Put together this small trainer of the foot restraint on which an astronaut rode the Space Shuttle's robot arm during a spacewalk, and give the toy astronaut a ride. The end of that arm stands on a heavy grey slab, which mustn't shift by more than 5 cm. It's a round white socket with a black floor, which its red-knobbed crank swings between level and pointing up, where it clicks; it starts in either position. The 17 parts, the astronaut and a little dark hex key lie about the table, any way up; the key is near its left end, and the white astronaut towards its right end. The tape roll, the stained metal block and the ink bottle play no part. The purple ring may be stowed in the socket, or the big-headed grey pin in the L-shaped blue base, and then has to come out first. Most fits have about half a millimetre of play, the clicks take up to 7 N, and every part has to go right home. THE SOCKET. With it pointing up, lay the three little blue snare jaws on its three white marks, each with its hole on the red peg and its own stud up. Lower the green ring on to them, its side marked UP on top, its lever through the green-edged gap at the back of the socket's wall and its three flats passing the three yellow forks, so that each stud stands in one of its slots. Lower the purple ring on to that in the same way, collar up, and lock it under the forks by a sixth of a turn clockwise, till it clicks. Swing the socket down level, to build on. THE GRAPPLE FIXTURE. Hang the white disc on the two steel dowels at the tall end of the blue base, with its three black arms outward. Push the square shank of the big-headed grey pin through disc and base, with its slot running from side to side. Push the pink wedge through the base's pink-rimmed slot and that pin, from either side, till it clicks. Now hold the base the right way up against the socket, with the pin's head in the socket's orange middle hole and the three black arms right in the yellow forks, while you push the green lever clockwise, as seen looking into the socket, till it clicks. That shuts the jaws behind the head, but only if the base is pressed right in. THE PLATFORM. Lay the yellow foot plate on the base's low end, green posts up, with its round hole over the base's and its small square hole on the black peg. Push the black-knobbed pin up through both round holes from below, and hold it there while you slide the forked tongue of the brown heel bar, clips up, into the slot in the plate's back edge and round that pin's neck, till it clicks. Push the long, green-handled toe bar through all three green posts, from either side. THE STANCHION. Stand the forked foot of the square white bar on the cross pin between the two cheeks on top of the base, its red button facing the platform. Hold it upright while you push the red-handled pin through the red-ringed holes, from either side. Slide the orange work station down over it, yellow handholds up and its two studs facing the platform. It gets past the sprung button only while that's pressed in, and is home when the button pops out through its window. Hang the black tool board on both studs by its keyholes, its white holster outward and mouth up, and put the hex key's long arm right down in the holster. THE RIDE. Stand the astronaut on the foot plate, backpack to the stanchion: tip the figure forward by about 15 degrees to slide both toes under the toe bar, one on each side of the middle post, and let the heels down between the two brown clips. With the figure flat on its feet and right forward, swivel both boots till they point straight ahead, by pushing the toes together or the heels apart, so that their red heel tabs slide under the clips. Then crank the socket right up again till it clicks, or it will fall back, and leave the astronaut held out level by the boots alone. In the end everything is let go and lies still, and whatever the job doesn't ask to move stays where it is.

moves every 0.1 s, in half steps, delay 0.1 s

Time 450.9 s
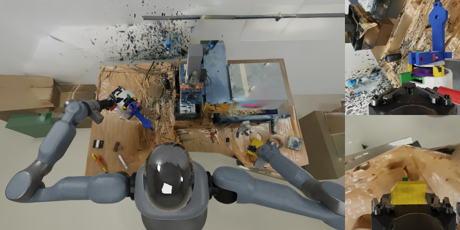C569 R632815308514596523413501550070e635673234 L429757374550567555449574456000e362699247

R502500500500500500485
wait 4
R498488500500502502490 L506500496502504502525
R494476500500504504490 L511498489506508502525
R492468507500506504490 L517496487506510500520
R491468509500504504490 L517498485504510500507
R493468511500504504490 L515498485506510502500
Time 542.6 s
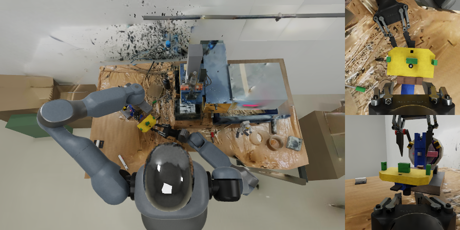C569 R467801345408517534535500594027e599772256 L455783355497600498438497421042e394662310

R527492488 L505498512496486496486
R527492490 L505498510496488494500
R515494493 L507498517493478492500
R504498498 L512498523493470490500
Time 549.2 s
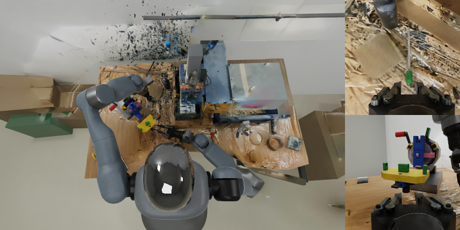C569 R472800344408517534535500594027e603769254 L465811395520597510559496419029e424671331

L510512497
L508512499
L504512500
L504510504502500500500
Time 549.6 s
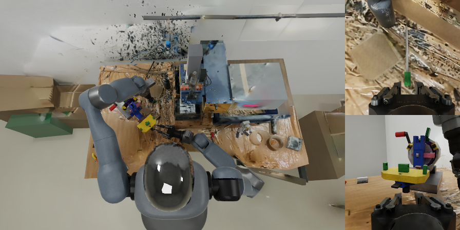C569 R472800344408517534535500594027e603769254 L466814395519598510559497419029e425673332

L506508504
L508508499
L506508502
L504508502502500500500
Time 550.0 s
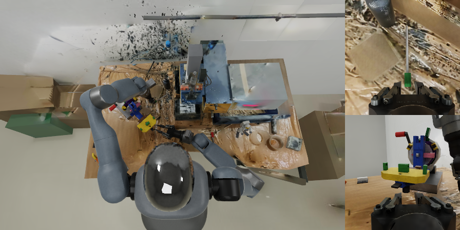C569 R472800344408517534535500594027e603769254 L467816395518598511559498419029e426674333

L504506502
L506506500
L508508499
L506508502
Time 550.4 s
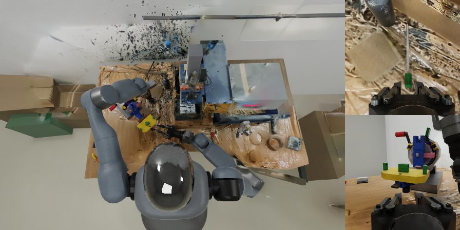C569 R472800344408517534535500594027e603769254 L467817395518598512559499419029e426675333

L506506502
L504506502
L504506502
L504504502
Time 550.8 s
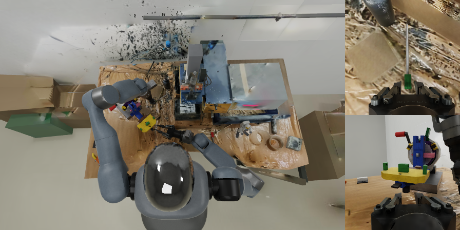C569 R472800344408517534535500594027e603769254 L467819395518598512559499419029e427676333

L504500502
L504498502
L504498502
hold
L502498502500500500471
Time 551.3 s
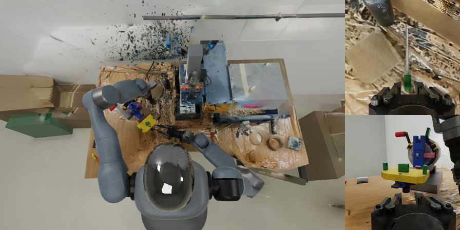C569 R472800344408517534535500594027e603769254 L467819396518598512559499419029e427677334

L500500500500500500471
L500500500500500500481
L500500500500500500486
L500500500500500500486
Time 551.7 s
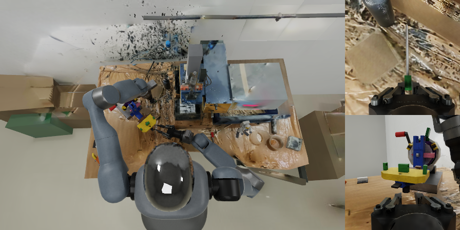C569 R472800344408517534535500594027e605768253 L468819396518598512559499419015e427677334

L500500500500500500486
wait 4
R527500488
R556500476
R558502477
R556498478
R562496475
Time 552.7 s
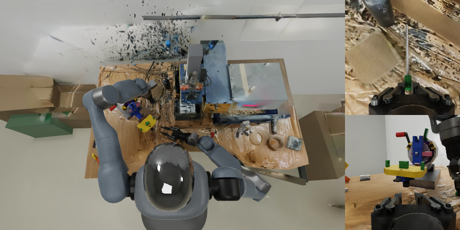C569 R481800340408517534535500594027e610764249 L468819396518598512559499419015e427677334

R558502477
R554500476
R556498476
R554502478
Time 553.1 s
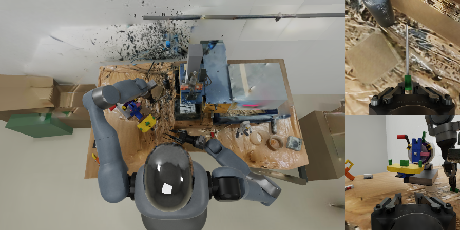C569 R494800334408517534535500594027e618755245 L468819396518598512559499419015e427677334

R531500488
R525498490
R525496490
R527500490
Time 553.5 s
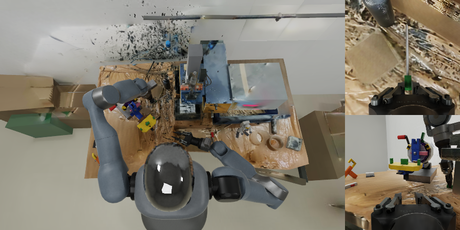C569 R500800332408517534535500594027e622750242 L468819396518598512559499419015e427677334

R521500490
R519498492
R516498495
R512498495
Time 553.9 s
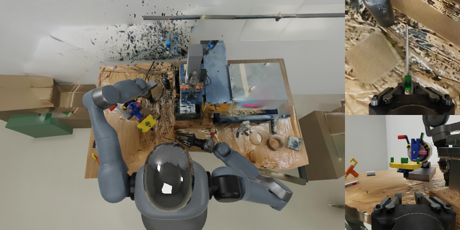C569 R504800330408517534535500594027e624747241 L468819396518598512559499419015e427677334

R512498495
R512498495
R512500497
R508500497
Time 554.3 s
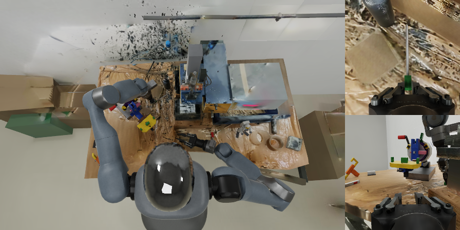C569 R506800329408517534535500594027e626745241 L468819396518598512559499419015e427677334

R506500500
hold
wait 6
L498456494
L495414488498498500490
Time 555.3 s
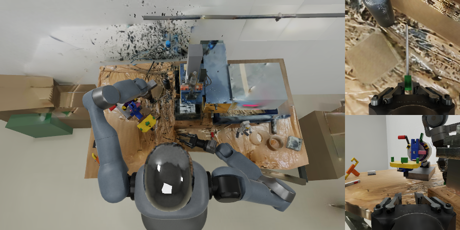C569 R507800329408517534535500594027e626744241 L467817395518598511559499419015e426673332

L491390483498498496490
L488396469498498494490e460424455
L481402457496498496490
L482404453494498496490
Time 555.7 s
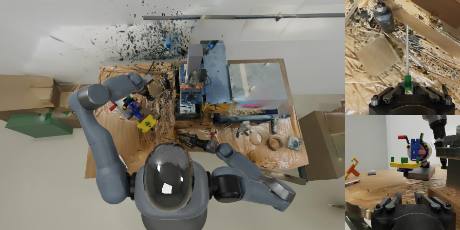C569 R507800329408517534535500594027e626744241 L465795390520597510560496420015e419659324

L480404453494498494490
L478406452496498494490
L476408448496498494490e489426435
L476410444494498494490e499426432
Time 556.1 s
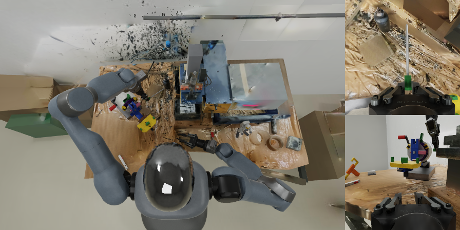C569 R507800329408517534535500594027e626744241 L461776380525597506561489422015e413646311

L471412442494496496490
L471416438494496494490
L469426430491496493490
L464432425491496491490e492452420
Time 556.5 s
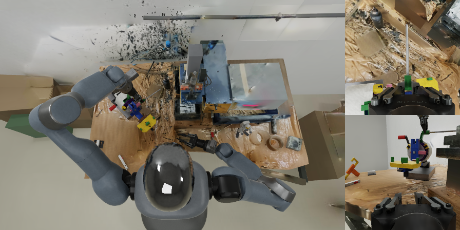C569 R507800329408517534535500594027e626744241 L455759368529596502563483424015e411634298

L473458442494496494490e514456445
L481480463496498498490
L488494469496498496490
L486492473e525478484
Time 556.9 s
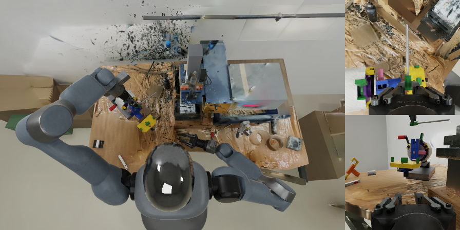C569 R507800329408517534535500594027e626744241 L451753359532595499563478426015e411629289

L488490473496498498490e537474485
L488490473496498498490
L488492475
L490494479498500498490e509490487
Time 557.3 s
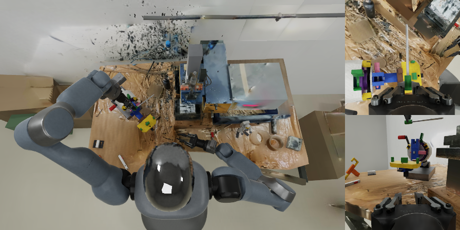C569 R507800329408517534535500594027e626744241 L449752355533594498564476427015e413625285

L492500481498500498490e514490495
L491504483498498498490
L493504483
L495504484498500498490
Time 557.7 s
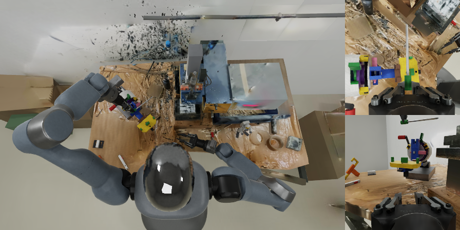C569 R507800329408517534535500594027e626744241 L447752351535594497564474428015e414624283

L493504485498500498490
L493504487
L495502486498498498490
L495502488
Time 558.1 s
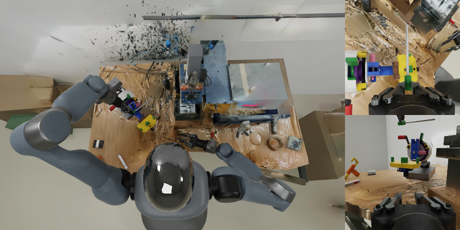C569 R507800329408517534535500594027e626744241 L446753348535593496564472428015e413624282

L495502488
L495502490498500498490
L495502490
L495504490
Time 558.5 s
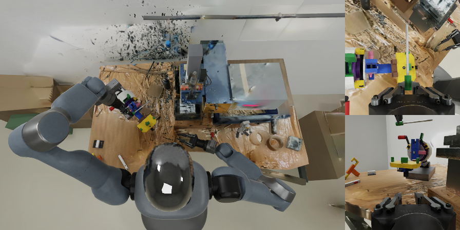C569 R507800329408517534535500594027e626744241 L445753346536593495564471429015e412625281

L495504490
L495502490498498498490
L495502492
L495502490
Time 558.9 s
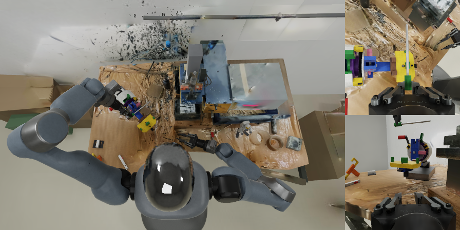C569 R507800329408517534535500594027e626744241 L444754345537593494564470429015e411625281

L495502490
L495502490
L498502494
Le490504497
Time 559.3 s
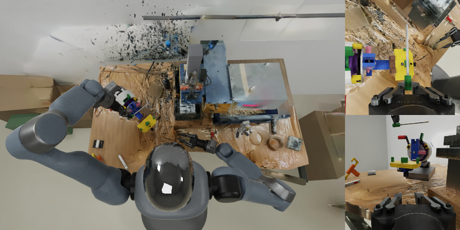C569 R507800329408517534535500594027e626744241 L444754343537593494564469430015e410625280

Le490504497
hold
hold
hold
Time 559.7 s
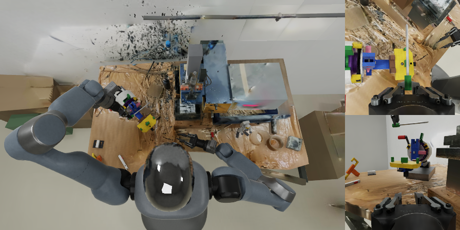C569 R507800329408517534535500594027e626744241 L444754343537593494564469430015e408626280

L506502494498502498490e492506503
L522514478493508492490e475520514
L547530456487518483490e452542528
L563540433480524475490e433564537
L572540420478528472490e417586539
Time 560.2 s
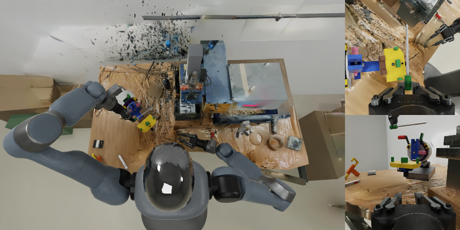C569 R507800329408517534535500594027e626744241 L451759336545588482552458426015e399634283

L573534412477530468490e406606531
L569524410479528463490e403622520
L556516415483524463490e404634499
L536510423487520465490e410640477
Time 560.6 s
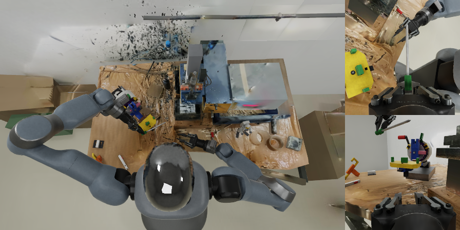C569 R507800329408517534535500594027e626744241 L463764320557574463528441425015e383653286

L517508434491514467490e418640454
L498510446496506472490e433630433
L481512455498498480490e445616416
L467514460499494486490e461600405
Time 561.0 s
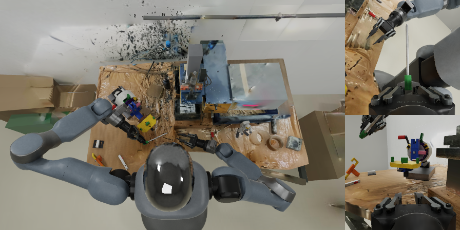C569 R507800329408517534535500594027e626744241 L464766308567559455508434425015e367680276

L457518465499492492490e473580406
L454520469498488498490e485560409
L456516475498488500490e492540422
L464512479498492502490e497526440
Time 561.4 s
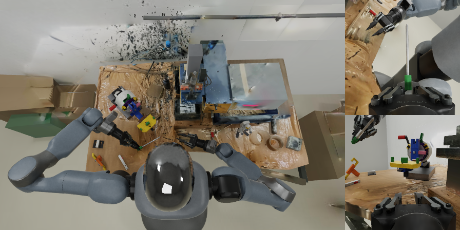C569 R507800329408517534535500594027e626744241 L455770301572557460510434426015e362695258

L477508486e499512466
L493504492e501504486
hold
hold
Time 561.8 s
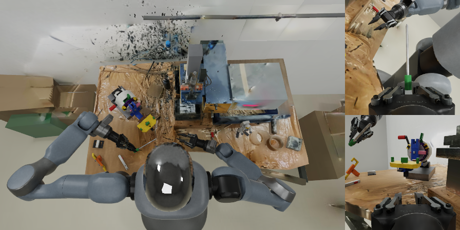C569 R507800329408517534535500594027e626744241 L451772299572557461513434426015e362698251

hold
hold
L500500500500498500490e500502494
L500500500500496498490e499502490
L500502500500494498490e501502486
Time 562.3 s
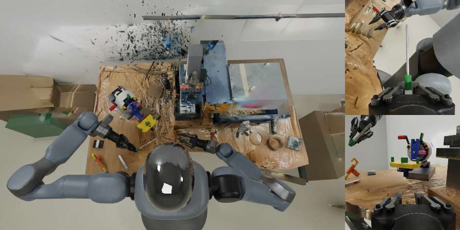C569 R507800329408517534535500594027e626744241 L451772299573557462513433427015e362698251

L500506500500492498490e501502484
L500506500500490496490e500502480
L498506500500488496490e502500476
L494508500498486498490e502496472
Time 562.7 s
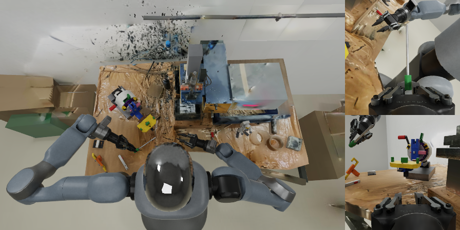C569 R507800329408517534535500594027e626744241 L451773300576555467517433428015e362699247

L490510501498484498490e502490468
L486512501498482500490e503484466
L480514500498480502490e505478461
L474514500498480504490e505472461
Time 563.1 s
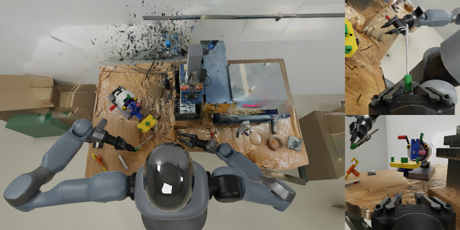C569 R507800329408517534535500594027e626744241 L448775301580555476526432431015e362696240

L468514498499480508490e507464465
L462514499499480510490e508456469
L458514497497482512490e510448477
L454514498497484514490e511444485
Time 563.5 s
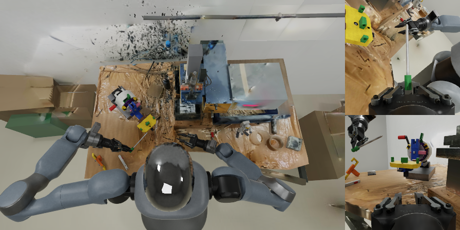C569 R507800329408517534535500594027e626744241 L441778301579560487540434436015e364688235

L452512498497486516490e512440493
L452512498497488518490e512436501
L454510498497490518490e513434511
L458510499495494518490e514434521
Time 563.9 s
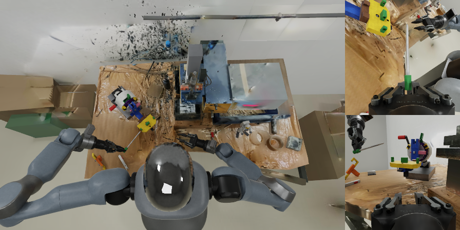C569 R507800329408517534535500594027e626744241 L431780302572569494553439441015e366676235

L462510501495498518490e515436533
L468510502495500518490e515440539
L472510502495500518490e517444543
L482510501497504516490e518450547
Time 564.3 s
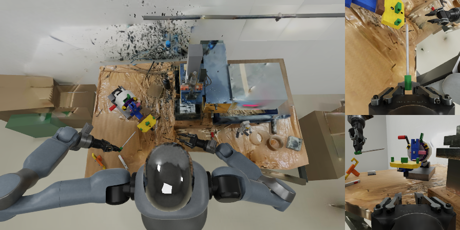C569 R507800329408517534535500594027e626744241 L424782303563578493562445444015e369664242

L488512503497506514490e516456551
L494512502495506512490e514466553
L498512502495508510490e514472551
L504512502497508508490e514478549
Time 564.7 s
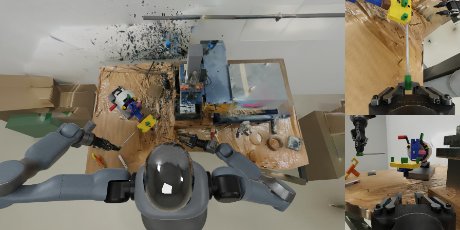C569 R507800329408517534535500594027e626744241 L423784304556582489564449442015e372657250

L506510502496506506490e511482541
L506508500496506504490e509488533
L504508502e508492525
L502504502e505494516
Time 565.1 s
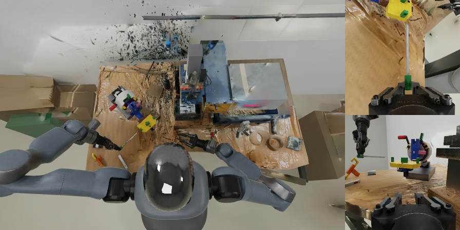C569 R507800329408517534535500594027e626744241 L424787305552584485563450440015e374654258

Le504494506
hold
hold
hold
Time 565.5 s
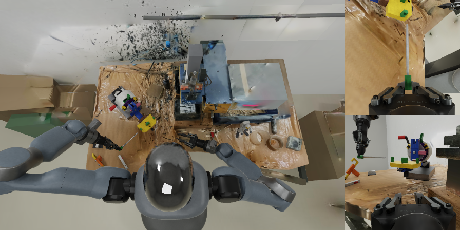C569 R507800329408517534535500594027e626744241 L424787305552584485563450441015e374653260

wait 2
L502500502
L504500506500500502490
L506502506
L508500505e512486523
L508500505e514484529
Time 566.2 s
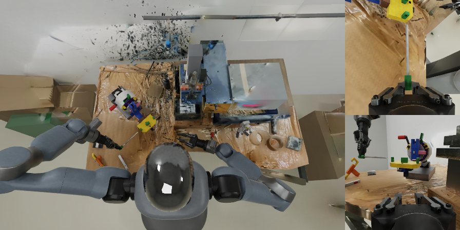C569 R507800329408517534535500594027e626744241 L425787306551584485564451440015e374653260

L506502504
L506502506
L506500506
L506500506500502502490e512490521
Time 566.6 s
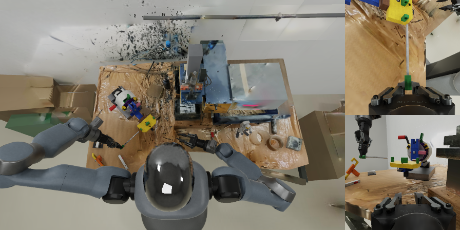C569 R507800329408517534535500594027e626744241 L426787307551584485563451440015e376651265

L507502508e514486525
L504502502
hold
hold
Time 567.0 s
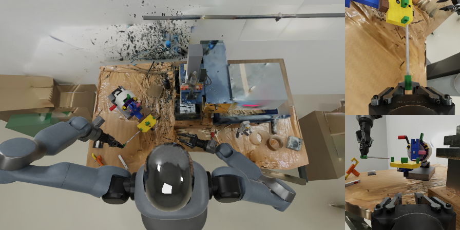C569 R507800329408517534535500594027e626744241 L427787308550585485563451440015e377650267

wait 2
L502502502500498498490
L502504506
L502504506498498498490
L500502506e505498514
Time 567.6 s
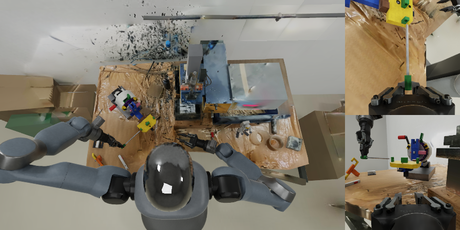C569 R507800329408517534535500594027e626744241 L428787309551584485563451440015e377651267

Le505496512
hold
hold
hold
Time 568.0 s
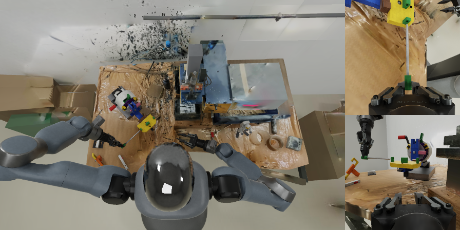C569 R507800329408517534535500594027e626744241 L428788309552584484564450441015e378651269

L502498504
L504498506
L504500506
L504500506
L504500506e511490515
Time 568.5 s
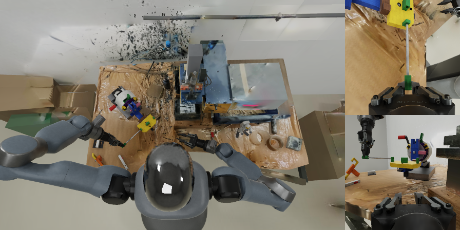C569 R507800329408517534535500594027e626744241 L428787310552584484563450441015e378651270

L504500506e511488517
L502502504
L504502506
L505502508
